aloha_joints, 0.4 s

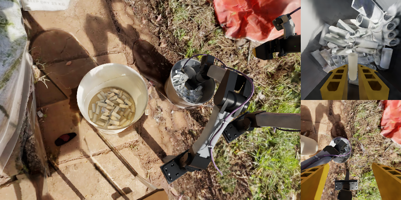R joints -12 77 98 -83 -5 -10, 276 -223 509, 47 0 -88, -1 -100 0, 93. L joints -43 141 88 -32 -1 -56, 322 -121 91, 8 -5 -100, 22 -97 6, 16. Camera 211 459 988, 13 -33 -93, -47 -85 24
[-0.754, 2.453, 1.528, -0.560, -0.019, -0.978, 0.18, -0.210, 1.342, 1.707, -1.452, -0.094, -0.178, 1.00]

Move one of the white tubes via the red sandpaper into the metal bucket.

[-0.760, 2.474, 1.530, -0.520, -0.009, -0.988, 0.15, -0.210, 1.342, 1.707, -1.452, -0.094, -0.178, 1.00]
